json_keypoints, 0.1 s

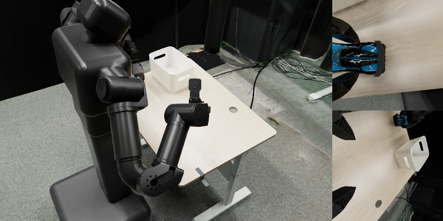R 335 -182 217, 40 63 -66, 85 -52 1, 94. L 272 280 65, 0 5 -100, -98 21 1, 66. Camera -238 -900 1099, 37 61 -70, 85 -52 0
{"right": {"points": [287.5, -258.1, 296.5, 286.5, -152.0, 216.5, 383.4, -211.8, 217.2]}, "left": {"points": [271.5, 274.2, 184.6, 229.7, 289.4, 65.1, 313.8, 271.5, 64.4]}}

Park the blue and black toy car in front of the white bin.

{"right": {"points": [287.1, -258.0, 296.3, 286.0, -151.8, 216.3, 383.4, -211.9, 217.0]}, "left": {"points": [273.8, 273.9, 185.6, 253.4, 285.2, 65.7, 297.3, 275.8, 65.8]}}
